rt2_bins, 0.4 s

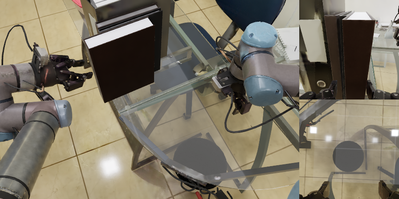R 523 -412 109, -1 1 -100, 100 3 -1, 87. L 770 -6 193, 19 -86 -47, -98 -20 -2, 55. Camera 204 -3 871, 48 -19 -86, -38 -92 -1

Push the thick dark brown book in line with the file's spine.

0 128 128 128 128 128 128 0 128 125 128 128 129 175 255
